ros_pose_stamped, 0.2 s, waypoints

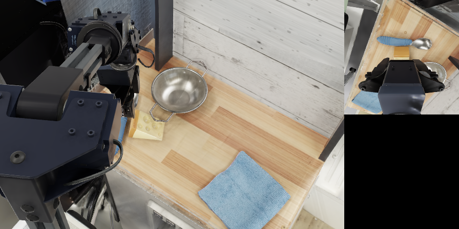R 254 139 87, 2 -5 -100, 88 48 -1, 44. Camera -12 -130 632, 44 31 -84, 58 -81 0
pose: {position: {x: 0.2539, y: 0.1393, z: 0.0865}, orientation: {x: 0.509, y: 0.860, z: -0.017, w: 0.023}}
gripper: {position: 0.0442}

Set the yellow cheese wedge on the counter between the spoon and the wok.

pose: {position: {x: 0.2526, y: 0.1385, z: 0.0910}, orientation: {x: 0.509, y: 0.860, z: -0.013, w: 0.028}}
gripper: {position: 0.0434}
